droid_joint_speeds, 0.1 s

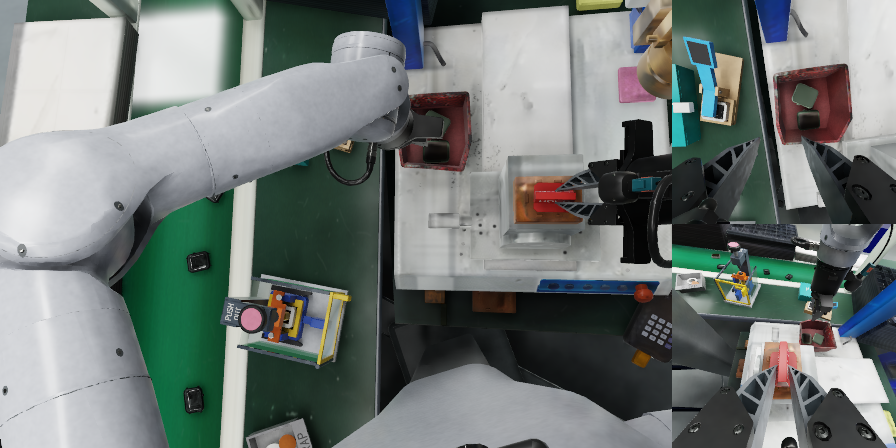R joints 58 -49 -129 -140 50 -28 -14, 202 -202 200, 32 55 -77, 92 -36 13, 12. L joints 7 -83 31 -80 -149 31 46, 375 -48 66, 6 -6 -100, -45 -89 2, 48. Camera 136 -40 829, 20 15 -97, -31 -93 -21

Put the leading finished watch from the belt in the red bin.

[-0.03, 0.02, 0.05, -0.02, 0.02, 0.04, 0.00, 1.00, -0.31, 0.73, 0.27, -0.54, 0.78, 0.51, -0.61, 0.43]
